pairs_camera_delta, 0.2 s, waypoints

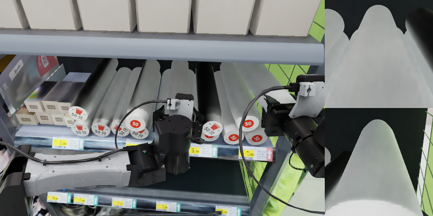R 259 -23 508, -6 -63 77, 100 -5 4, 50. L 44 7 623, 8 -61 79, 100 7 -5, 81. Camera 469, 0 -79 -61

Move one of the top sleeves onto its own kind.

R: position x=+0 y=+0 z=+0 grip=-20 | L: position x=-14 y=+31 z=-50 rotation rx=-0.4 ry=-1.5 rz=-1.0 grip=+1
